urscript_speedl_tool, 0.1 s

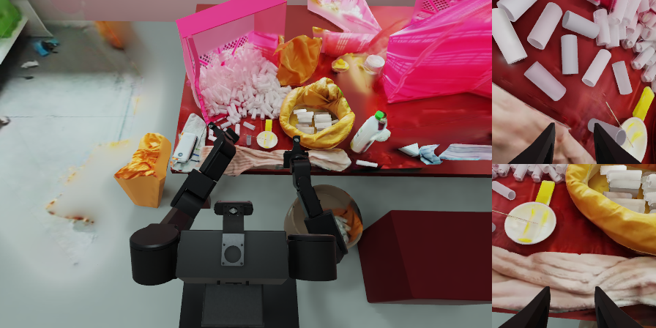R 205 1072 642, -5 65 76, 100 0 6, 38. L -68 1116 747, 13 78 61, 69 -52 50, 32. Camera 1198, 0 88 48, 100 0 0

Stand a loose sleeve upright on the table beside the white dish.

speedl(in_tool([0.000, 0.000, 0.000, 0.00, 0.00, 0.00]), a=5) # right
rq_move(158) # right
speedl(in_tool([0.061, -0.041, 0.007, 0.27, -0.50, -0.92]), a=5) # left
rq_move(173) # left
